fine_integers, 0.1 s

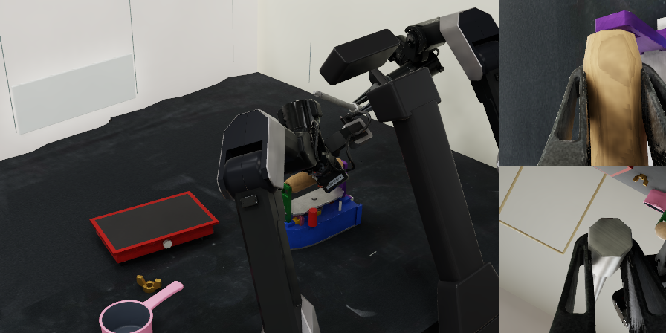R 410 -286 174, 35 83 -42, -87 13 -47, 20. L 322 -97 136, 35 -76 -55, -82 4 -57, 30. Camera -491 881 843, 64 -60 -49, -68 -73 0
40956,-28625,17388,-15367,13287,3989,1980,32224,-9668,13591,15281,-21290,13828,2989

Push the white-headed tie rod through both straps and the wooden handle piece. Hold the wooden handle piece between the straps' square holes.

40954,-28632,17367,-15370,13292,3988,0,32084,-9810,12644,15321,-21419,13617,1346
